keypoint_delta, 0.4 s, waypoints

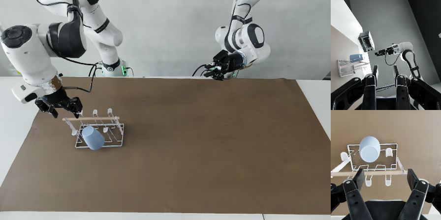R -371 608 410, -4 100 -1, -100 -4 -3, 76. L 181 526 583, -87 -8 -49, -5 -97 26, 32. Camera 883, 1 81 59, 100 -2 0

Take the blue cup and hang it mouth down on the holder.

R498503499513497509504504503 L500500500500496501500504499
